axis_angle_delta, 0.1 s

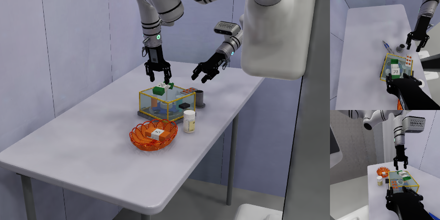R 251 -104 130, 35 82 -45, 92 -39 -1, 41. L 361 8 146, -4 -26 -97, -99 14 0, 52. Camera -151 1232 592, 34 -85 -39, -93 -37 1

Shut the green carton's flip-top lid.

right position: 0.0 0.1 -0.2; gripper: 4.2
left position: 0.0 -0.1 -0.2; rotation: -0.10 0.33 -0.94 0.2; gripper: 5.2
